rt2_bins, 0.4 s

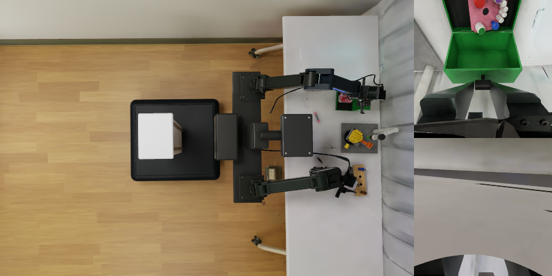R 527 -255 53, 89 -45 -12, 44 89 -7, 35. L 549 203 117, 57 -2 -82, 5 100 1, 24. Camera -266 -50 1983, 2 2 -100, 100 1 2

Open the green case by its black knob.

0 128 128 128 128 128 128 146 128 128 128 126 129 126 213
